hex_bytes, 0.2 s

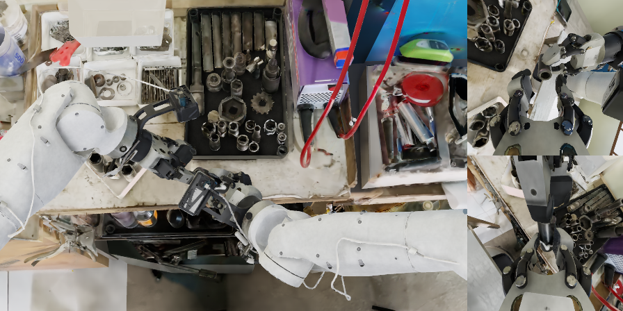R -39 1060 254, -56 60 57, 52 -29 81, 27. L -80 1021 269, 68 71 -17, 38 -54 -75, 44. Camera 1166, 0 96 28, 100 0 0

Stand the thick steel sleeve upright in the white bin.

800800800800800800E037FE8028AD800800800A0F
